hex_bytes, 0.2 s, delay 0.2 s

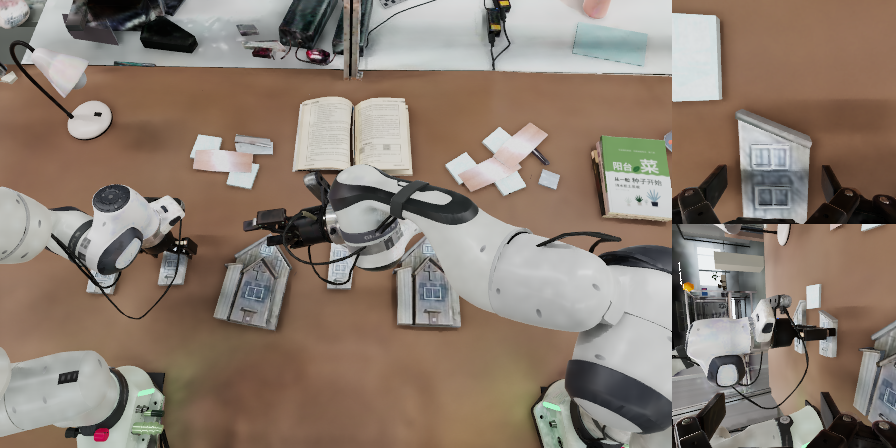R -181 868 333, -93 37 0, 37 93 -1, 87. L -446 1110 368, 0 100 0, 100 0 -3, 87. Camera 1129, -1 93 38, 100 1 0

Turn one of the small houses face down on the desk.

8008008008008008000107FD8008068008008000BC
